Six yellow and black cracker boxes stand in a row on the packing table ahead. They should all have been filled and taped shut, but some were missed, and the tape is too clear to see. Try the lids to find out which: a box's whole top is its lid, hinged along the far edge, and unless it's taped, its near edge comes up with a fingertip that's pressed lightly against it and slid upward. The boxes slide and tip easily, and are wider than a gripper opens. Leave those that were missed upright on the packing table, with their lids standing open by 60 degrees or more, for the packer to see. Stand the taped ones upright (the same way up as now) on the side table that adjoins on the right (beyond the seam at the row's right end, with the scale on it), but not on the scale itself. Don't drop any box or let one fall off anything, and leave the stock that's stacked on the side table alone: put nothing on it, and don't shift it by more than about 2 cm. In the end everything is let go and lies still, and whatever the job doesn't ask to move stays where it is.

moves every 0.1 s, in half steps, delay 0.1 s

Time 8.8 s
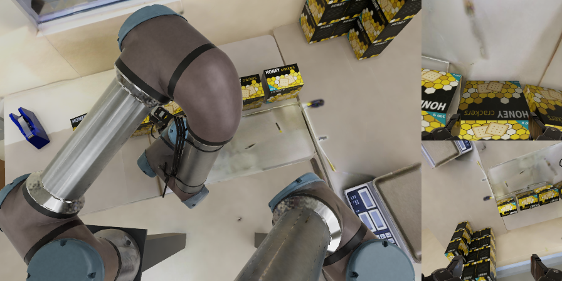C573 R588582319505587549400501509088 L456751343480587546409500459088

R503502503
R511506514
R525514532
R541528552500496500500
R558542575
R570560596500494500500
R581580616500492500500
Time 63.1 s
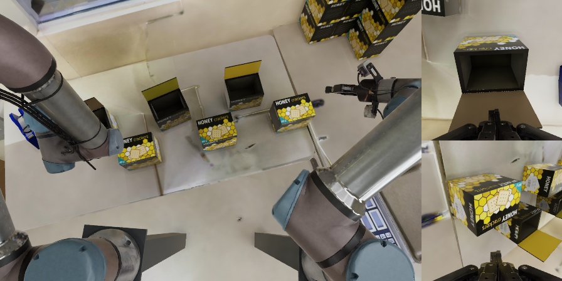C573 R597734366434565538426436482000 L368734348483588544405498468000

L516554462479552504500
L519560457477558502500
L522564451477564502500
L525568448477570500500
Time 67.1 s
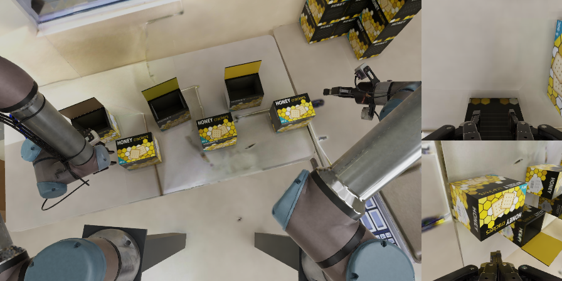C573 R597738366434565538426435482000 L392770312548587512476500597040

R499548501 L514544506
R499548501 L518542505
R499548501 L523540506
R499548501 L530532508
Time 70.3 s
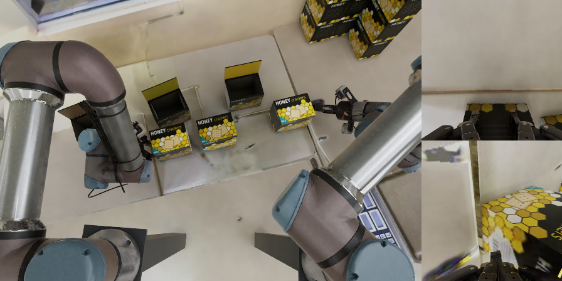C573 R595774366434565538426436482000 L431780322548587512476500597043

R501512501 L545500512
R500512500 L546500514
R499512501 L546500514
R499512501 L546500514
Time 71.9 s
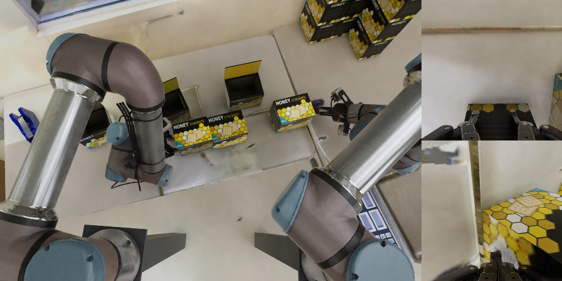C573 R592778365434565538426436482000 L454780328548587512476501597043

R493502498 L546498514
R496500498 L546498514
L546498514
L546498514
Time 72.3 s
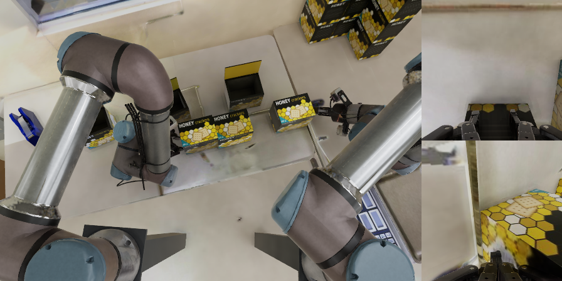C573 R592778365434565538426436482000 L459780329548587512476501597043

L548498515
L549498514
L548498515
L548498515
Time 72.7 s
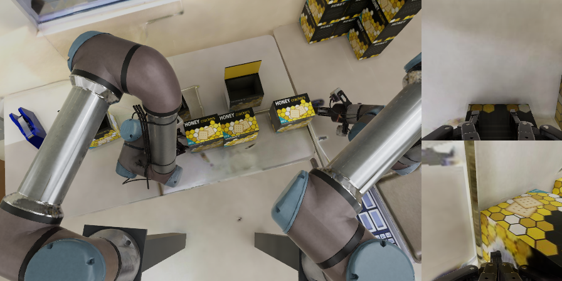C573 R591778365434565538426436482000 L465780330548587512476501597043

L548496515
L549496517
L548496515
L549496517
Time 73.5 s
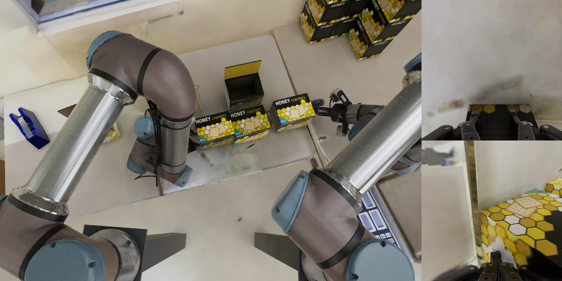C573 R591778365434565538426436482000 L476780333548587512476501597043

L535496513
L531496512
L528496512
L527496510
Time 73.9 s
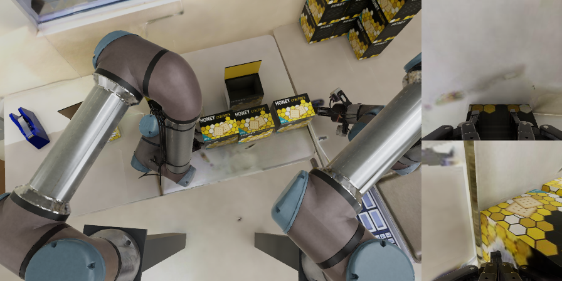C573 R591778365434565538426436482000 L480780334548587512476501597043

L524496510
L522494509
L520494509
L520494509
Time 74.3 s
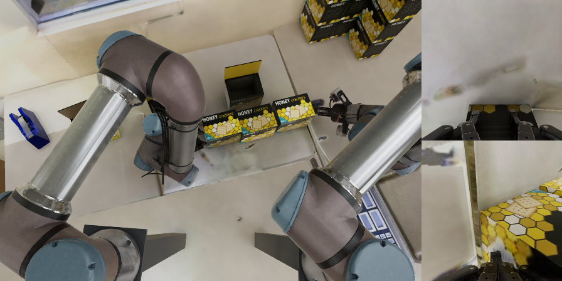C573 R591778365434565538426436482000 L482780335548587512476501597043

L517496509
L515496507
L515496507
L513496507
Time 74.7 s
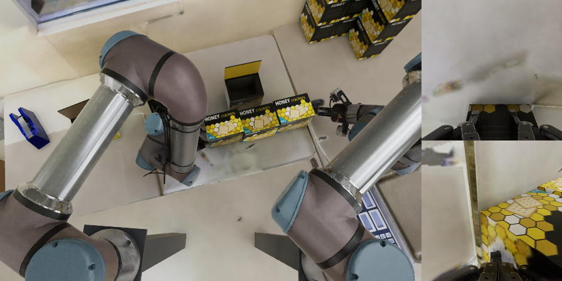C573 R591778365434565538426436482000 L484780335548587512476501597043

L513496507
L511496506
L511496506
L511496506
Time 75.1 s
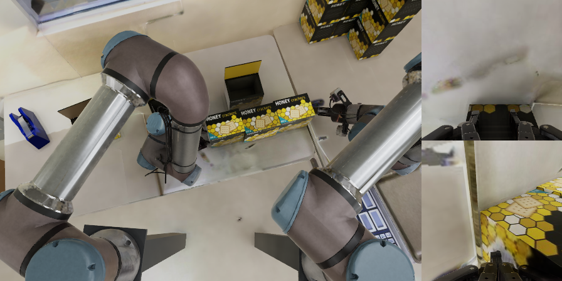C573 R591778365434565538426436482000 L485780336548587512476501597043

L511496506
L510496507
L510494507
L513494507
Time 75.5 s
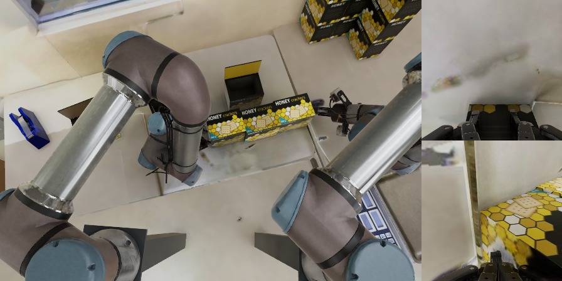C573 R591778365434565538426436482000 L486781336548587512475501597043

L513494507
L513494507
L510494507
L510494507
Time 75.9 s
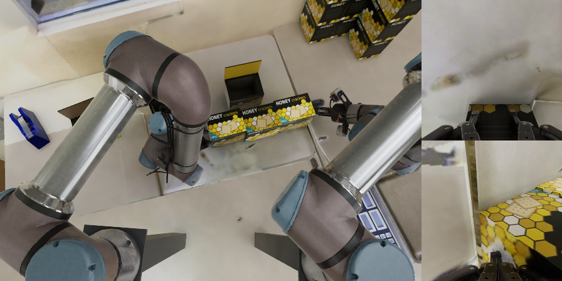C573 R592778365434565538426436482000 L487781336548587512475501597043

L508494506
L507494507
L506494506
L506494506
L506494506
L506494506
L506494506
L506494506
L506494506
L506494506
L506494506
R497500500 L506494506
L506494506
R496498498 L506494506
R496496498 L506494506
R494488500 L506494506
R493480498 L506494506
R493472498 L506494506
R492468497 L506494506
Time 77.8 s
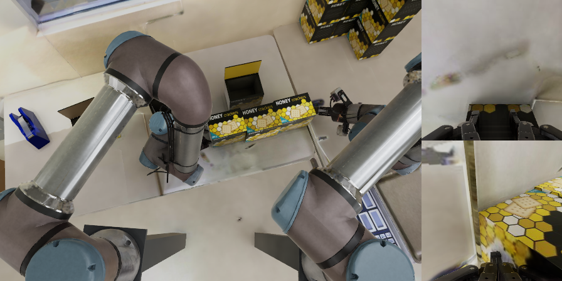C573 R592777365435565538425436482000 L487781336548587512475501597043

R492464497 L506494506
R492464497 L506494506
R490462498 L506494506
R490462498 L506494506
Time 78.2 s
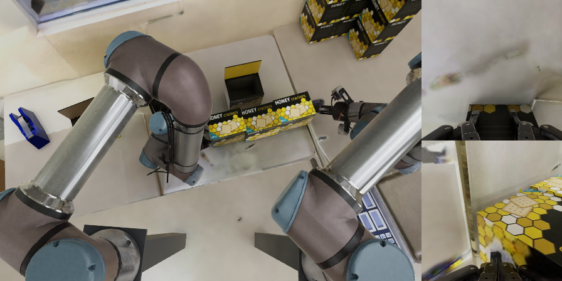C573 R591773365435565538425436482000 L487781336548587511475501597043

R490462498 L506494506
R492462497 L506494506
R493470498 L506494506
R493478498 L506494506
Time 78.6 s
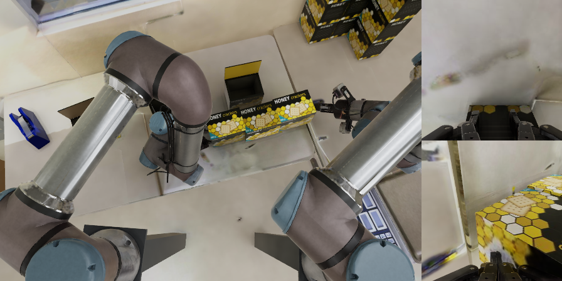C573 R591768365435565538425436482000 L487781336548587511475501597043

R493488498 L506494506
R493492498 L506494506
R494496497 L506494506
R496498498 L506494506
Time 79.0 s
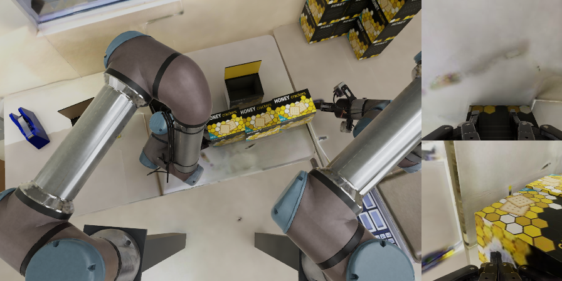C573 R591766365435565538425436482000 L487781336548587511475501597043

R496498498 L506494506
R496498498 L506494506
R496498498 L506494506
R496500498 L506494506
R496500498 L506494506
R496500498 L506494506
R496500498 L506494506
R496500498 L504494504
R501500501 L511494506
R508500503 L515494507
R520500506 L527494510
R530500508 L538494514
R537500509 L545492515
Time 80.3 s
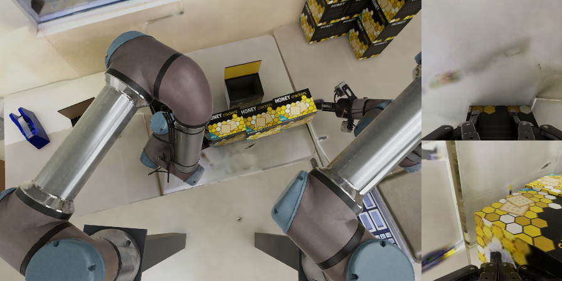C573 R592766365435565538425436482000 L489781336548587511475501597043

R542500509 L549492517
R544498511 L553492518
R544498511 L552492519
R544498511 L553492518
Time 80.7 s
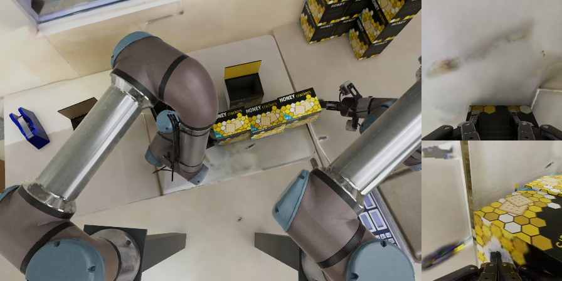C573 R597766366434565538426436482000 L494781337548587511475501597043

R546498511 L553492518
R546498511 L553492518
R546500511 L553492518
R546500511 L553492518
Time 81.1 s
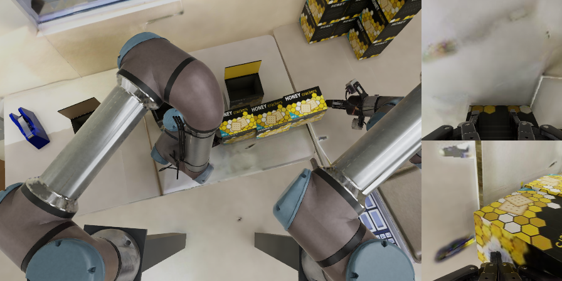C573 R602766368434565538426436482000 L499781339548587511475501597043

R546500511 L553492518
R546500511 L555492520
R542500509 L552492517
R542502509 L553492518
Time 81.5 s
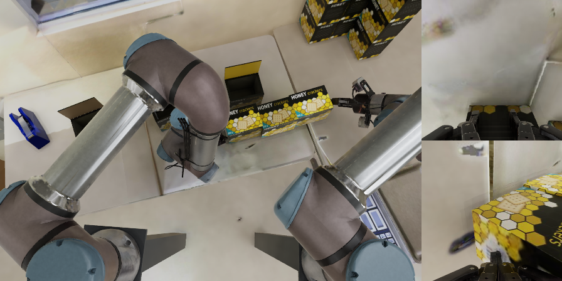C573 R608766369435565538425436482000 L504781340548587511475501597043

R542502509 L552492517
R542504509 L553492518
R542504509 L553492518
R542504509 L553492518
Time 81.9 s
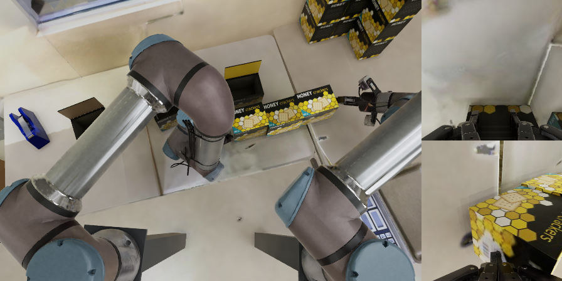C573 R614766371435565538425436481000 L510781342548587511475501597043

R542504509 L552492517
R542504509 L553492518
R542502509 L553494518
R542502509 L553494518
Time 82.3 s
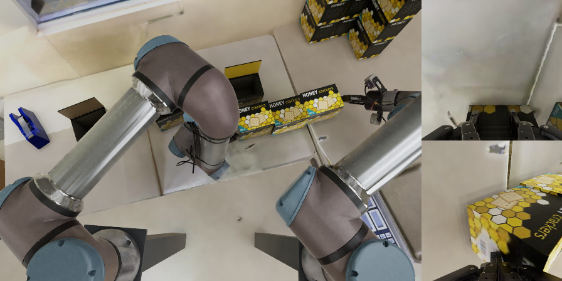C573 R620766372435565538425436482000 L516781343548587511475501597043

R542502509 L553492518
R542504509 L555492517
R542504509 L555492517
R545504509 L555492517
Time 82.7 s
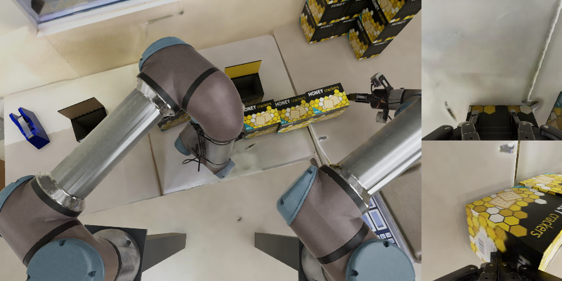C573 R625766374435565538425436482000 L522781345548587511475501597043

R542504509 L552492517
R542504509 L552492517
R541504508 L552492517
R542504509 L553492518
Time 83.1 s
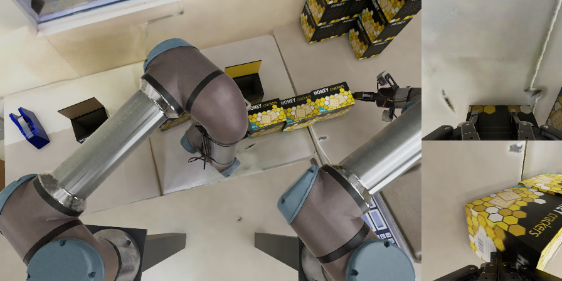C573 R631766375435565538425436482000 L527781346548587511475501597043

R542504509 L553492518
R542504509 L555492517
R542504509 L552492517
R542504509 L553492515
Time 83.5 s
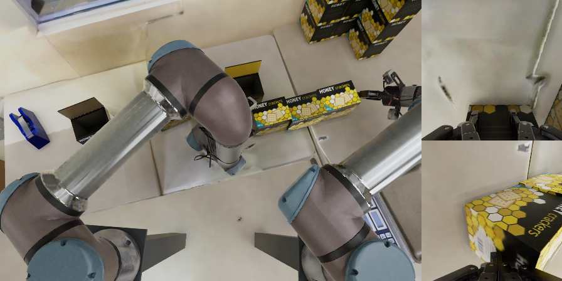C573 R636766376435565538425436482000 L532781348548587512475501597043

R542504509 L553492515
R542504509 L553494515
R542504509 L553494515
R542504509 L553494515
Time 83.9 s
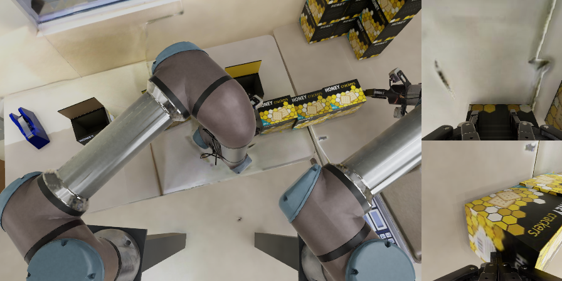C573 R642766378435565538425436481000 L539780349548587512475501597043

R541504508 L551496515
R541504508 L551496515
R541504508 L552496514
R541504508 L552496514
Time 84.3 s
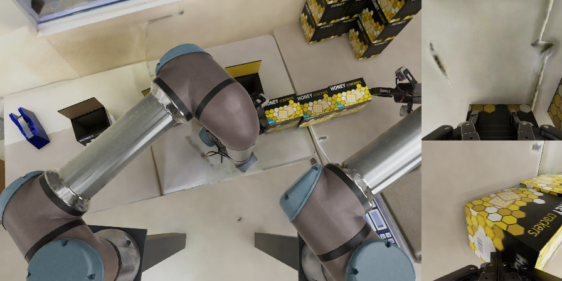C573 R648766380435565538425436481000 L544780351548587512475500597043

R541506508 L552496514
R541506508 L552496514
R539506509 L552494514
R541506508 L552494514
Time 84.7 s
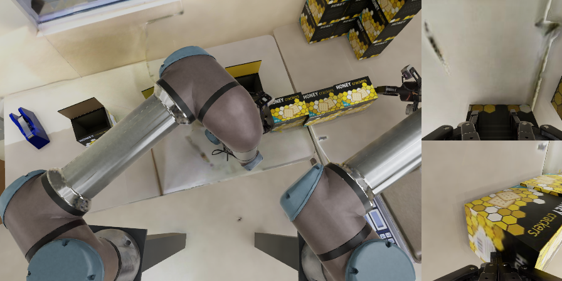C573 R654766381435565538425436481000 L550781352548587512475500597043

R541506508 L552494514
R541506508 L552496514
R541506508 L552496514
R542504509 L552496514
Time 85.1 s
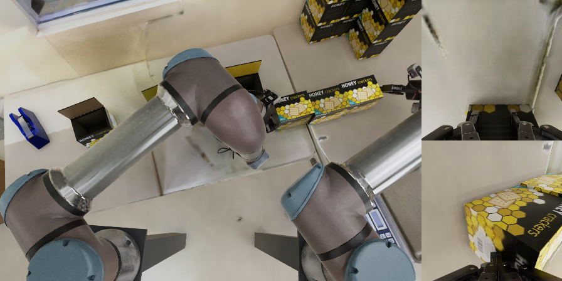C573 R659766382435565538425436481000 L556780354548587512475500597043

R542504509 L555496514
R542504509 L555496514
R539506509 L551496512
R535512508 L544494511
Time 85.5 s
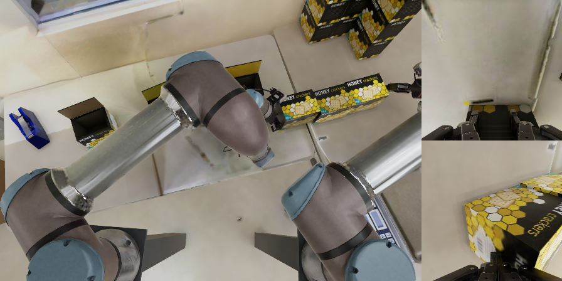C573 R665766384435565538425436481000 L561781355548587512475500597043

R531520506 L534494509
R527528505 L525496506
R524536505 L518496505
R523540503 L515496505
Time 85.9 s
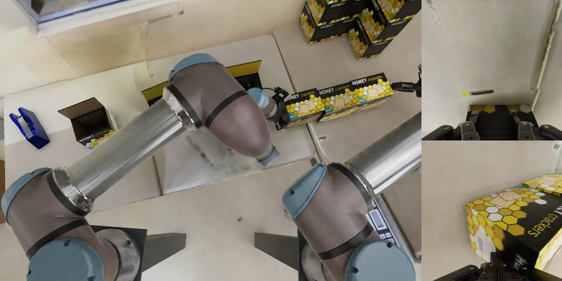C573 R670767385435565538425436481000 L565780356548587512475500597043

R518538502 L511496503
R518538502 L511496503
R518538502 L508496503
R520536503 L507498502
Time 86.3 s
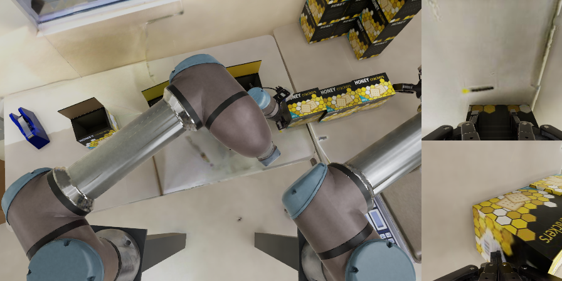C573 R672771386434565538426436482000 L567780357548587512476500597043

R523536503 L507498502
R521516499 L507500502
R521498496 L507500502
R520482492 L507500502
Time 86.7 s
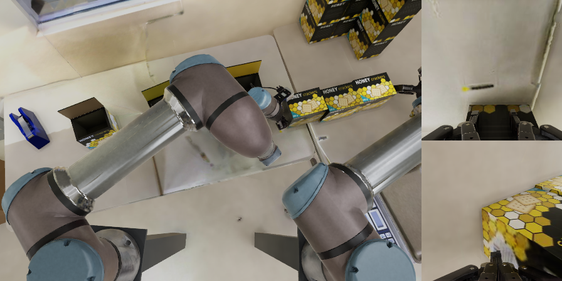C573 R675774386434565538426436482000 L568780357548587512476500597043

R519472490 L507498502
R519466490 L508498503
R521458491 L508498503
R520456489 L511498503
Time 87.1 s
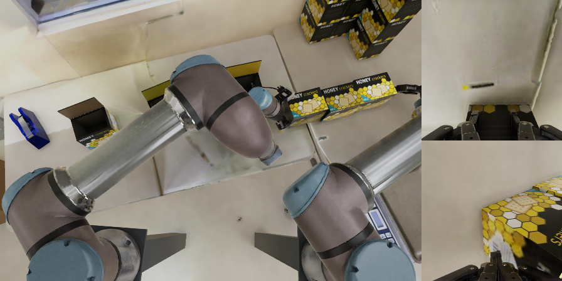C573 R677772385434565538426436482000 L568780357548587512476500597043

R520456489 L513500505
R520454489 L515500505
R520456489 L515500505
R520456489 L515500505
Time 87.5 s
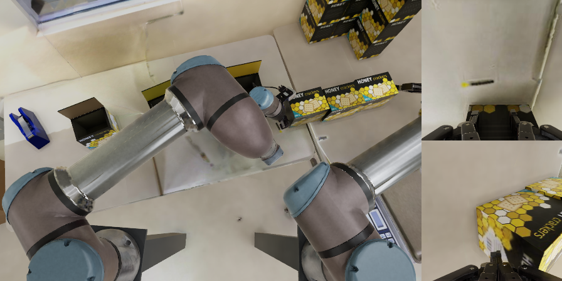C573 R680767384434565538426436482000 L570780357548587512476500597043

R520456489 L515498505
R520454489 L515498505
R520454489 L515498505
R520454489 L515498505
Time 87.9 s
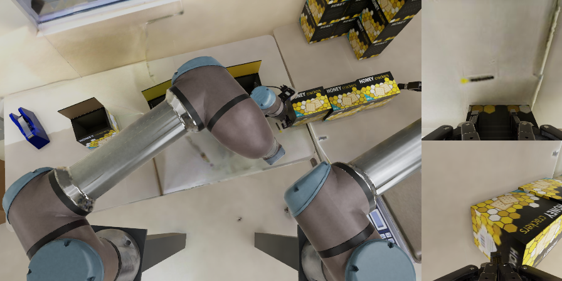C573 R682762383434565538426436482000 L571780358548587512476500597043

R520456489 L515500505
R519458488 L518500505
R517458489 L521500505
R514456486 L530500508
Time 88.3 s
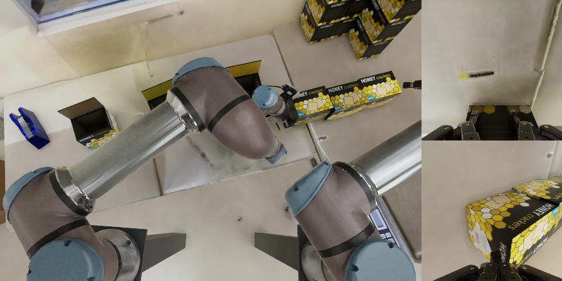C573 R684757382434565538426436482000 L573780358548587512476500597043

R510454485 L537498509
R507452485 L542498512
R506452483 L545498512
R506452483 L548500512
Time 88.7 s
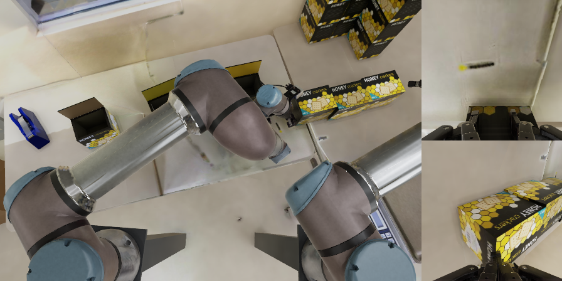C573 R686751380434565538426436482000 L577780359548587512476500597043

R506454483 L546500511
R505458485500500500540 L546500511
R503462486500500500540 L546498511
R503466486500500500540 L548498512
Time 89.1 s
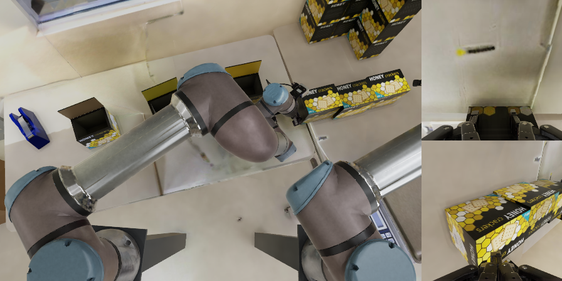C573 R686746378434565538426436482000 L583780361548587512476500597043

R503470489500500500540 L548498512
R503472489500500500540 L549498514
R503474489500500500540 L549498514
R503474489500500500540 L549498514
